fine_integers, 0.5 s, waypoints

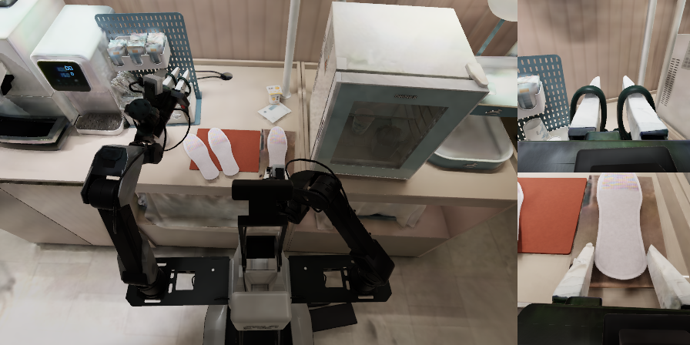R 379 -72 30, 92 -4 -39, -5 -100 0, 60. L 489 221 397, 89 -38 25, -40 -92 1, 28. Camera -184 12 966, 51 -1 -86, -2 -100 1
37932,-7160,3016,25924,-572,17216,5981,48914,22140,39694,17102,-3449,22068,2818

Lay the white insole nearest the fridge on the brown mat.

37886,-7389,2688,25932,-473,17114,7584,48922,22154,39715,17099,-3433,22072,1002
